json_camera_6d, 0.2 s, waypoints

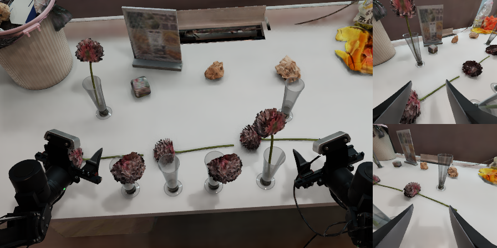R 292 58 863, -36 -59 73, 92 -34 18, 69. L -241 57 879, 38 -58 72, 92 31 -24, 70. Camera 849, -4 -53 -84
{"right": {"position": [0.292, 0.058, 0.863], "rotation": [-0.144, -0.733, -0.665, 0.923, -0.341, 0.176], "gripper": 0.069}, "left": {"position": [-0.241, 0.057, 0.879], "rotation": [0.087, -0.752, -0.654, 0.919, 0.314, -0.239], "gripper": 0.070}}

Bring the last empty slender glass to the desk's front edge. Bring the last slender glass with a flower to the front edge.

{"right": {"position": [0.293, 0.030, 0.877], "rotation": [-0.135, -0.743, -0.656, 0.939, -0.308, 0.155], "gripper": 0.070}, "left": {"position": [-0.250, 0.026, 0.895], "rotation": [0.061, -0.757, -0.650, 0.938, 0.266, -0.222], "gripper": 0.070}}
